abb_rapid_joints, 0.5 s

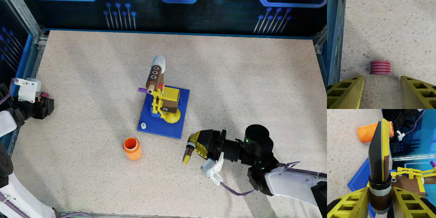R joints 24 93 22 49 -47 -97, 270 -54 102, 28 93 -25, 24 18 95, 28. L joints 31 115 59 4 26 27, 432 478 13, 69 -9 -72, -11 -99 1, 48. Camera 34 34 826, 43 1 -90, 4 -100 1
T_ROB_R: MoveAbsJ [24.0,93.1,22.5,48.7,-46.7,-96.7], vmax, fine, tool0;
T_ROB_R: g_MoveTo 27.6;
T_ROB_L: MoveAbsJ [30.8,115.2,59.4,4.2,25.9,27.3], vmax, fine, tool0;
T_ROB_L: g_MoveTo 48.4;

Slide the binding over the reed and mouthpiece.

T_ROB_R: g_MoveTo 0.0;
T_ROB_L: MoveAbsJ [29.8,117.0,61.7,5.3,25.2,25.9], vmax, fine, tool0;
T_ROB_L: g_MoveTo 48.7;
